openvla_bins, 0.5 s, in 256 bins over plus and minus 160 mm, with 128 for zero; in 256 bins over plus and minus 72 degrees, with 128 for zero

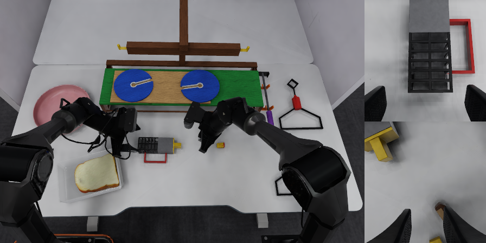R 72 46 853, -25 35 90, 39 -81 43, 31. L -157 59 848, 51 39 76, -2 89 -45, 72. Camera 849, 2 -45 -89

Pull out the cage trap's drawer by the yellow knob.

89 138 130 131 115 107 78 128 128 128 128 128 128 183
